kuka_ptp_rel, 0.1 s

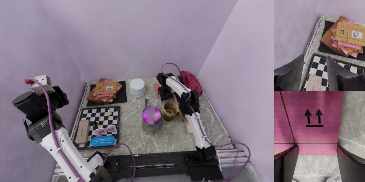R joints 18 149 137 -77 12 102, 486 -149 18, 8 -19 -98, -99 -10 -6, 65. L joints 43 59 78 -37 25 7, 269 459 386, 93 27 -26, 28 -96 0, 40. Camera -82 72 826, 63 -1 -78, -5 -100 -3

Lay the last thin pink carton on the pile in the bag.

R: PTP_REL {A1 -0.04, A2 -1.23, A3 -1.44, A4 1.65, A5 -0.11, A6 -0.15}
R: GRIP(55.2)
L: GRIP(40.0)
